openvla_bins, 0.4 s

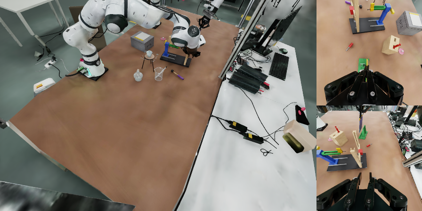R 272 -409 1160, 19 6 98, 91 38 -20, 30. L 419 -768 1431, -44 65 63, -77 -63 11, 3. Camera 876, 7 -58 -81

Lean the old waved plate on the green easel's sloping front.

128 128 128 127 128 128 86 129 128 136 127 130 131 0
